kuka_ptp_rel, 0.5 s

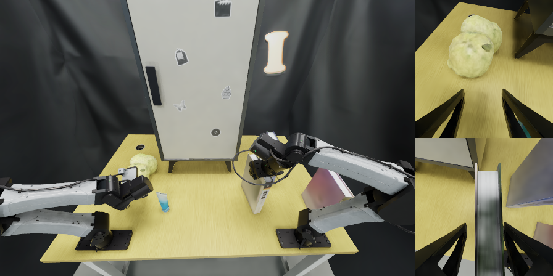R joints 60 67 70 -72 22 44, 173 -223 218, 49 11 -87, 21 -98 0, 64. L joints -65 52 30 -50 -47 -71, 181 307 104, 74 14 -66, 22 -98 4, 64. Camera -250 -5 723, 79 -1 -61, -1 -100 0

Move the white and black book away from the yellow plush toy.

R: PTP_REL {A1 -0.08, A2 0.04, A3 0.06, A4 0.00, A5 -0.03, A6 -0.08}
R: GRIP(63.5)
L: PTP_REL {A1 -0.18, A2 -0.20, A3 -0.24, A4 0.19, A5 -0.11, A6 -0.19}
L: GRIP(63.6)
